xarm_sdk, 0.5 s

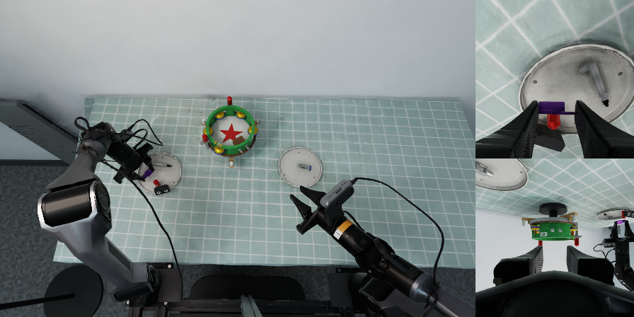R 223 -109 169, 69 59 -40, -65 76 0, 29. L 320 354 45, -9 -22 -97, 80 -59 6, 36. Camera 36 50 851, 39 1 -92, 2 -100 0
right.set_servo_cartesian([222.8, -109.0, 168.7, -179.4, 66.1, -138.8])
right.set_gripper_position(250)
left.set_servo_cartesian([319.5, 353.8, 44.9, 176.6, 13.4, 52.8])
left.set_gripper_position(309)

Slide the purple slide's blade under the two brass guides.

right.set_servo_cartesian([222.6, -108.9, 168.7, -179.4, 66.2, -138.8])
right.set_gripper_position(257)
left.set_servo_cartesian([357.7, 356.2, 67.1, 161.1, -6.3, 51.6])
left.set_gripper_position(0)
